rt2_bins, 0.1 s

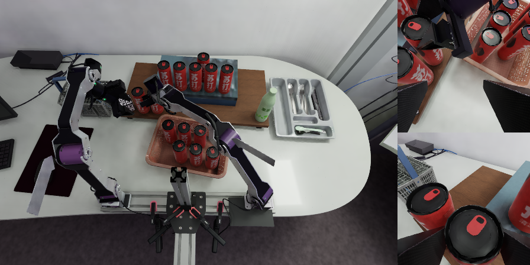R 446 164 173, 63 42 -65, 55 -83 0, 55. L 344 242 225, 17 -48 -86, -94 -34 0, 74. Camera -158 -47 940, 47 0 -88, 1 -100 0

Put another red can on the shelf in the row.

0 128 128 127 127 128 128 59 128 128 128 128 128 128 41
